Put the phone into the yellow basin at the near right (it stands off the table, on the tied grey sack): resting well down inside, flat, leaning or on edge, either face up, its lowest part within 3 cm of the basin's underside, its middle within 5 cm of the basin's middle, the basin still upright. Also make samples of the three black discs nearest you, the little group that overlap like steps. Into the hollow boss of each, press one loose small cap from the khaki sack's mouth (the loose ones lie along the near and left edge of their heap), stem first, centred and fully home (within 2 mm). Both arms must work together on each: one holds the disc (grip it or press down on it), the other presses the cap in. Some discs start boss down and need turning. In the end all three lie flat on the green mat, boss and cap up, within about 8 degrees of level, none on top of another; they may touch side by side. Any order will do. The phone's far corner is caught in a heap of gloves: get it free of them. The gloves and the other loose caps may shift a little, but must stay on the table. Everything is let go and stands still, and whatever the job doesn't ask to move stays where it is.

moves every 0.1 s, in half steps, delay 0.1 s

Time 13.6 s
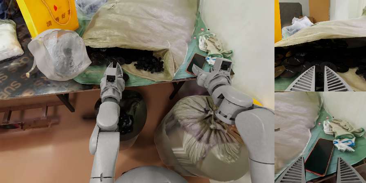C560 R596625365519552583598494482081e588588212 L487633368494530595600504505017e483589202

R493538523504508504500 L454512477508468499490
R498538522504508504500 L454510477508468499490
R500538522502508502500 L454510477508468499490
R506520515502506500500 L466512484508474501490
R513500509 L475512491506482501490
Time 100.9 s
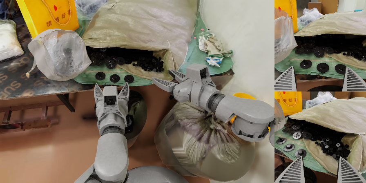C560 R540615341456554572585499553078e623588217 L490619329489548587599503511109e467592177

R491508493 L507492487492506499500
R493506493 L505492489494504499500
R498504496 L505494490496502500500
L505496492496502502500
L503496492494504499500
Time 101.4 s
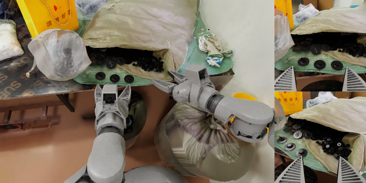C560 R540615340456554571584499554078e623588217 L492617326494553584600502506109e467592179

L503494492494504499500
L505494492
L502498496
Le490494501
L496502498e488494501
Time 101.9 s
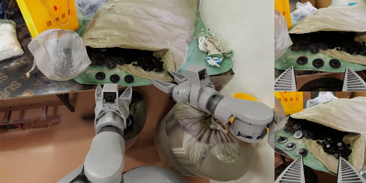C560 R539615340455554571584499554078e623588216 L493616325496555583600502504109e467592180

L494502499
hold
hold
hold
hold
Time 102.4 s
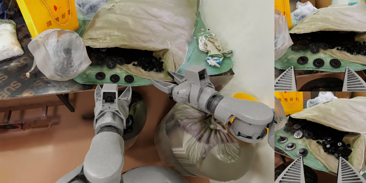C560 R539616340455554571584499554078e623588216 L492616325495556583600502504109e465591180

hold
hold
hold
R520506516500504500471 L480514516508506499460
R541514533500510500471 L460528534516510500460
R535512528500508500487 L457528522512506503460
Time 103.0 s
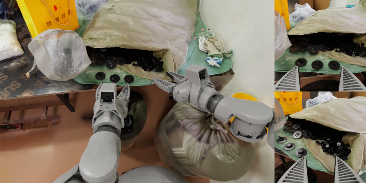C560 R541617341456555571585499553054e623588216 L491617328499552585600501501078e462589178

R543508533502508500500 L460530520512506501465
R558508544502512500500 L456532531516510500474
R550506538502510500500 L462528520510506501494
R552500542502510500500 L461526522512506501500
R561504549502512500500 L456530533516510500500
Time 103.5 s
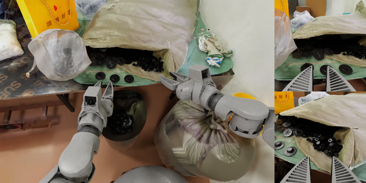C560 R547621346460555573587500549048e624588216 L482623334504542591600501495029e453585174

R554496542502512500500 L461528522510506501500
R552494542502512500500 L463522524512506501500
R555496546504512500500 L467520531516510502500
R552494544504510500500 L463520526514506502500
R535490530502506500500 L473512525510504501500
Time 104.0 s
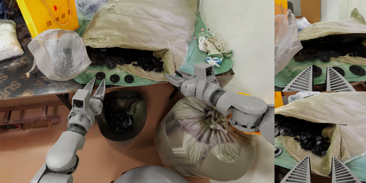C560 R556625353465555575591500543048e625587217 L473630340511531595599502488029e451583176

R524484521 L483512526508504499500
R520482518 L487510523506504501500
R520484516 L496506522
R518486516 L502502520
R519488514 L504502519
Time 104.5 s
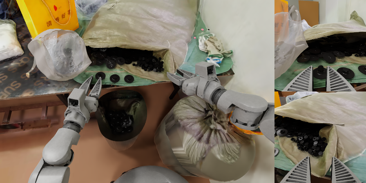C560 R558625354465555576591500542048e625587218 L469633345513526596599503485029e453583182

R513492509 L503500510
R508496505 L505500509
R506498503 L505502511
R504498502 L505502511
L505500511
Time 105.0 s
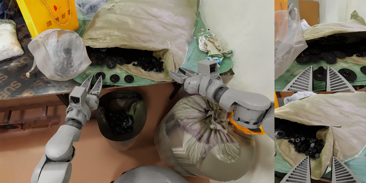C560 R560623356466555577591500541048e625587218 L469634348513526596599503485029e454583185

L507502511
L505500509
L504498504
L504498502
L504498500
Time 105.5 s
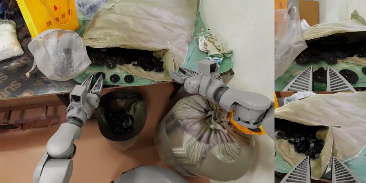C560 R560623356466555577591500540048e625587218 L470635350514526596599503485029e454583187

L504498500
L504498500
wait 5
L501504506
L503510512500502500500
L502510516
L502508516500502498500
L502504516
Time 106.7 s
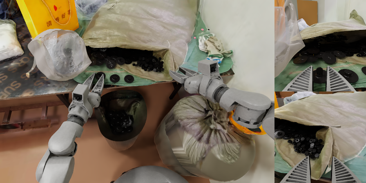C560 R560623356466555577591500540048e625587218 L471636352515526595599503484029e455582190

L500502516
L500500516
L500502514
L499500508500500500482
L498500504500500500482
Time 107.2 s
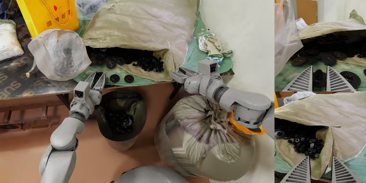C560 R560623356466555577591500540048e625587218 L472637355516526595599502483024e457582194

L498500502500500500491
hold
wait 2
L502492500500500500507
L506484499
L522480498
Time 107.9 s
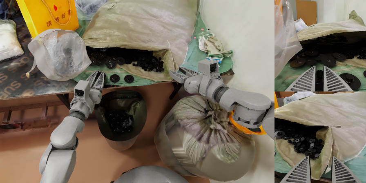C560 R560623356466555577591500540048e625587218 L473635356516526595598502482015e457582194

L537480496
L556486500494492499500
L570496502486484500500
L556500500488490499500
L556500502490490499500
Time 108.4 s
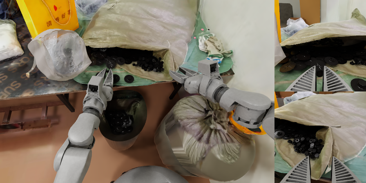C560 R560623356466555577591500540048e625587218 L483631356510530595599502489015e460585193

L560504504486482498500
L564498507488486499500
L563494509488486499500
L565496509486482498500
L563492509488486497500
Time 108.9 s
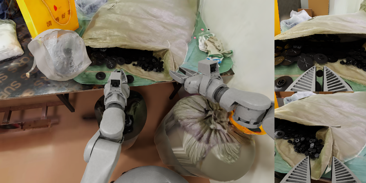C560 R560623356466555577591500540048e625587218 L496633358497540591600501503015e471588198

L563492511488486499500
L567496511486484498500
L563498509488488499500e576492540
L557498508488486499500e574486540
L554502506486484498500
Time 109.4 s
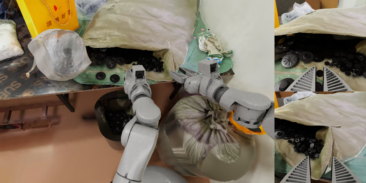C560 R560623356466555577591500540048e625587218 L511632360485550586599502516015e487587208

L555498508488488497500
L538498506492494497500
L526502505
L522508504
L520508504500498500500
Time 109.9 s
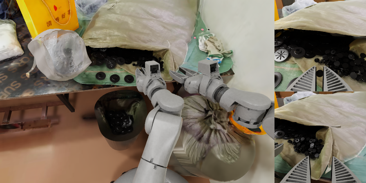C560 R560623356466555577591500540048e625587218 L520632361480556581597502523015e498582215

L516504504e500486518
L512504503e494486517
L497504506
L500504504
L506506503
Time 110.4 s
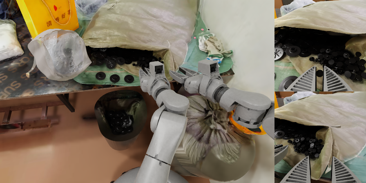C560 R560623356466555577591500540048e625587218 L524634362480555581597502523015e498580218

L510506503
L508504503
L504502502
hold
hold
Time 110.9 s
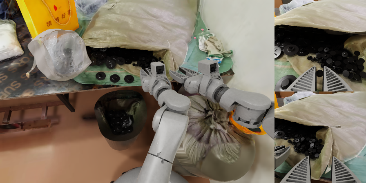C560 R560623356466555577591500540048e625587218 L525635363480556581597502523015e499579219

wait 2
L498506502498500502500
L496512502496498500500
L496512504
L494512503496500500500
L496512502
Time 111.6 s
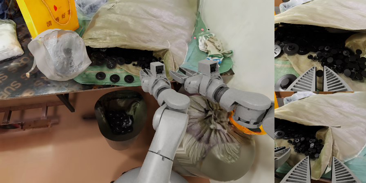C560 R560623356466555577591500540049e625587218 L525637364479557580597502524015e500578220

L496512500
L496514498e489492509
L496512500e489492511
L488504503500498500514
L494502501498498500514
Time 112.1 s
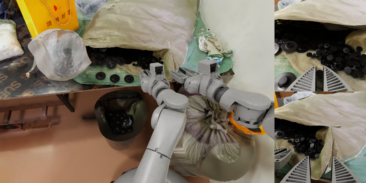C560 R560623356466555577591500540049e625587218 L525639364480558579597502523017e498577222

L498502500498498500509
hold
hold
L498502498
L498496496
L501490494
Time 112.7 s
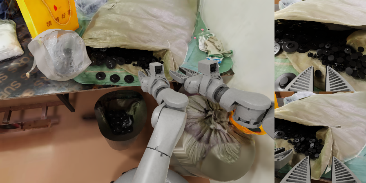C560 R560623356466555577591500540049e625587218 L524638364479558579597503524027e498576222

L499488488
L498488486
L490480481
L482474476
R471504493508502503500 L466482476504500500524
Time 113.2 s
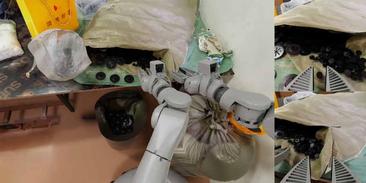C560 R560623356466555577591500540049e624587217 L523633361479558579597502524027e497579219

R441508486514504504500 L456492477510500503524
R421518471511502505500 L456500479510500503513
R417522471511502507500 L447502484513502505500
R416520477513504507500 L437504485517502506500
R422522475511502505500 L437510485513500505500
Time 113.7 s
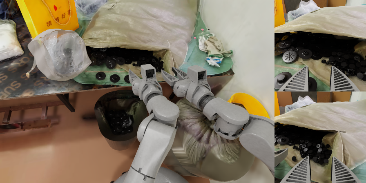C560 R549624355469544584593498536049e618591212 L513630358479550584597502524049e489585210

R423524486510502505500 L437510485515500506500
R420528495510504505500 L431504486519500506500
R428522496508502505500 L441508484515500506500
R435514503508502505500 L441508484513500505500e478514459
R437516507510502503500e438496497 L433504487517500506500e476512457
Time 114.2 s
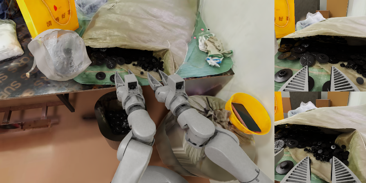C560 R534629355471536589595499532049e607593208 L498631355477537590597503524049e480590200

R441516504508502503500 L443508486516500504500
R451516503 L447516488508494503515
R463514510 L446514494502488502515
R470514515 L448512496502486502509
R475510511 L458506499504488500500
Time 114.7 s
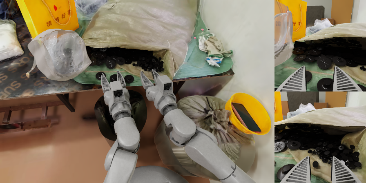C560 R527633359473533591596499529049e596592209 L483633353471528591596503529062e477591195

R477508508 L466504500502492500500
R478504500 L482502502
R481500494 L484500502502496502500
R481498492 L480502500502494502500
R481498492 L482500500
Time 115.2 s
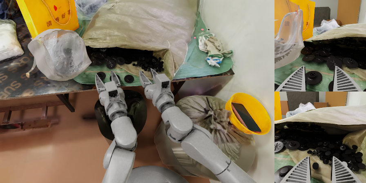C560 R527635361473532591596499529049e594590212 L477634353466527590594503535063e477591196

R481498492 L486500500500496500500
R483500490 L488500501
R490500495 L488500501502496500500
R494500497 L488500501
R496500498 L488500501
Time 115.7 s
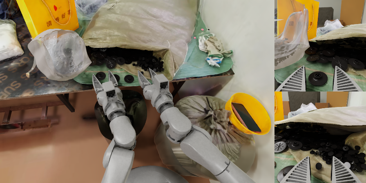C560 R525635361472532591595499530049e594590212 L474634353463526589593502538063e478590197

L492500501
L496500502
hold
hold
hold
R500500500500502500479 L498502504
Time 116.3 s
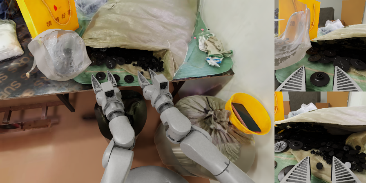C560 R524635360472532590595499530049e593590212 L472634353463526589592502538063e478590197

R500500500498506500479 L497506506
R498502500496508500490 L497506506
R498504500496506500500 L499506508
R500504502496506500500 L499506508
R504504502496508500500 L499506508500498500500
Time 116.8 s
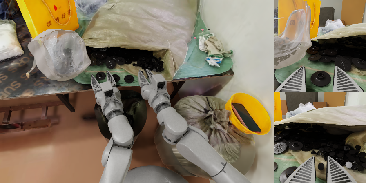C560 R523635360475533591596499526026e591589211 L471636354462526589592503538063e478590199

R504504502496510500500 L501506508
R506504503498506500500 L501502506
R504502504498506500500 L502504504
R506502505496510498500 L502506502
R503500506496512500500 L504508502
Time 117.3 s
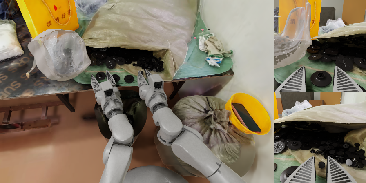C560 R523635360481535592598499521026e587588212 L471638355461526588592503539063e479589201

R504500504494512499500 L504508504
R507500507496512500500 L504510504
R507500507494516499500 L506510503
R511500509494520501500 L506510503
R507496511494520501500 L508508503
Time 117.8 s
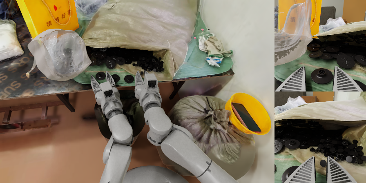C560 R522636359490539592599498511026e580584213 L470640356461526588592503540063e479588202

R509498509496512502500 L506504501
R509500509498506502500 L508502501
R517506508 L506502501
R517504508 L506502501
R517506510e509498511 L506502501
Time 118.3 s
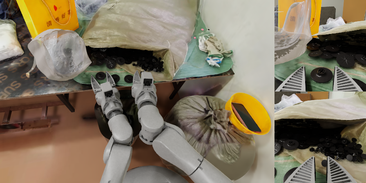C560 R521636359495541591600498506026e574581214 L470641356461526588592503540063e480588203

R517510510e509498513 L506502501
R510508505 L506502501
R506508503
R502512502
R500510500
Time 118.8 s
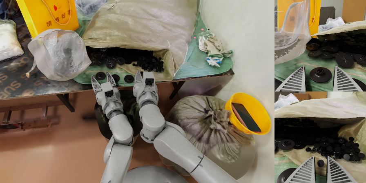C560 R523638361497541591600498504026e575580216 L471641356461526589592503539064e480588203

R498508502
R498510504
R499508506
R499504508
R499502510
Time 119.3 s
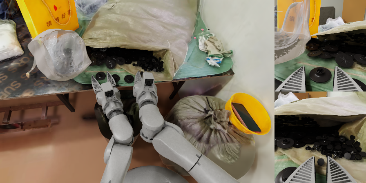C560 R523640362497541591600498505026e574579217 L471641356461526589592503539064e480588203

R501502510
R501502506e505496513
R504502502e507500509
R510498505
R508500503
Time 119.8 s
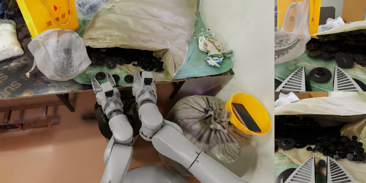C560 R522640363496541591600498505026e573577219 L471641356461526589592503539064e480588203

R508502503
R508504503
R508504503
R506500503
R504498502
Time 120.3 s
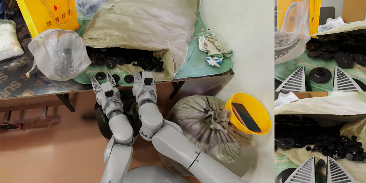C560 R522640363496541591600498505026e573577219 L471641356461526589592503539064e480588203

hold
hold
hold
R500502500500500500484 L500500498500500500470
R500502500500500500484 L500500498500500500470
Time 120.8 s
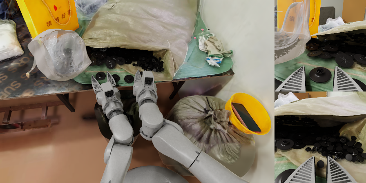C560 R523640363497541591600498505022e573577219 L471641356462526589592503539056e480588203

R500500500500500500492 L500500500500500500487
L498500500500500500492
L498500500500500500492
L498500500500500500492
R498494498500500500506 L500494500
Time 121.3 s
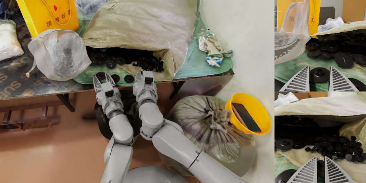C560 R523640363497541591600498504014e574577219 L471641356462526589592503539043e480588203

R498488496 L500486500
R501484488e529520495 L504480498
R502484482e533524494 L508478497
R495478475 L517474496
R493478469 L523472494
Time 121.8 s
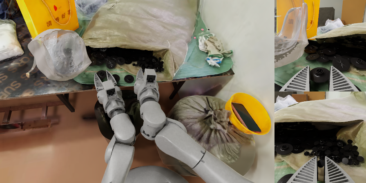C560 R524635362498541591600500503014e578580219 L473637356462526589592502539043e479589201

R485484468486488502500 L539480496503514506490
R479488472473482507500 L551488497507528513490
R492478485471482511500e524498519 L547494493508532517490
R491476487471480511500e511488525 L547490493510532517490
R486480480469480511500 L547490495510532517490
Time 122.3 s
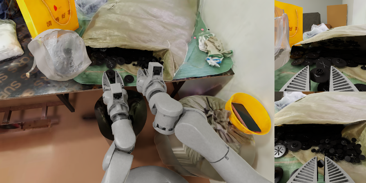C560 R522630357485556582599508513014e585582221 L486633355478520595597509521043e475590197

R486476482471480509500 L547490495508532517490
R489468489471480509500 L545494495508532517490
R491470491471482509500 L547492495508532517490
R489472491471482511500 L547490497510532517490
R485476490473482511500 L544486501510530515490
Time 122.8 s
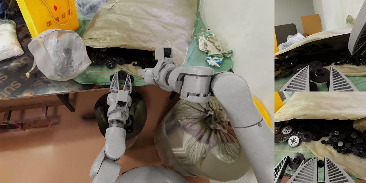C560 R519625352467573560594523524014e586573233 L501632353505512599597522493043e468588196

R492482497483488504500 L522488502507518511490
R492492501494496501500 L518486502505516509490
R484500498 L526488501505518509490
R482502498 L524490503507516509490
R484500500 L520490502505514509490
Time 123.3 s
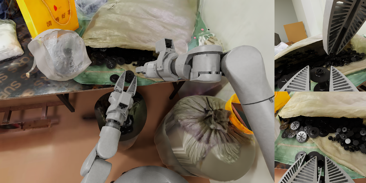C560 R516623351460578549591530527014e585564240 L509631352522508597592531477043e465585199

R492502501 L510490503504508504490
R492506501e505494507 L500490504
R490508501e503494506 L498494502
R490508501 L500494502
R488508499 L500494502
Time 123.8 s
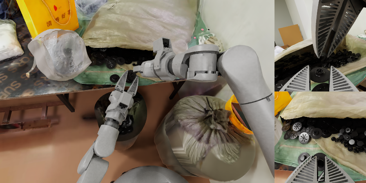C560 R513623352459577549591531527014e584563241 L511631352526507596590533473043e465584201

R486510496
R486510496
R490510497
R492508497
R496508498
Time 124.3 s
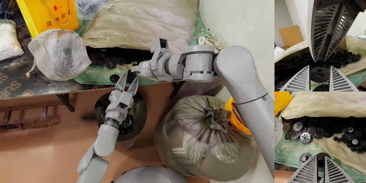C560 R511624352459577549591531526014e583562241 L511630352526507596590533473043e465584201

R498506498
R498506498
R498506498
R500504500
hold
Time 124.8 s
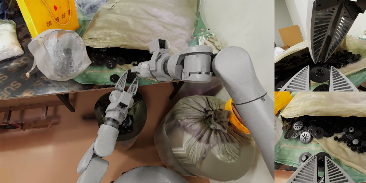C560 R511624351460577549591530527014e583563241 L511630352526507596590533473043e465584201

hold
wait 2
R500504500505498507500
R498508502511498513500
R504518500509500511500
R504520498505500509500
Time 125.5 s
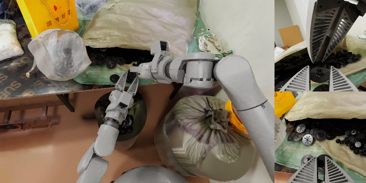C560 R510624352455573552589533530014e586567239 L511630352526507596590533473043e465584201

R500516498
R502514498
R500510500
R500512500
R500510500
